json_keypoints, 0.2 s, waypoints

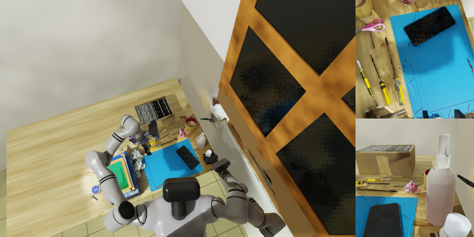R 345 -208 41, 81 36 -47, 40 -92 0, 36. L 360 145 182, -4 -15 -99, -99 -9 5, 45. Camera -86 3 1334, 48 -3 -88, -8 -100 -1
{"right": {"points": [247.9, -250.7, 96.6, 333.9, -182.5, 40.7, 356.4, -233.6, 40.8]}, "left": {"points": [364.8, 162.0, 300.5, 327.7, 141.7, 183.6, 392.1, 147.4, 180.1]}}

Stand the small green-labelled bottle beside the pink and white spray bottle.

{"right": {"points": [248.4, -251.6, 96.7, 340.9, -198.8, 40.7, 349.2, -217.0, 40.8]}, "left": {"points": [365.3, 161.9, 299.7, 327.4, 141.6, 182.9, 392.7, 147.4, 179.2]}}
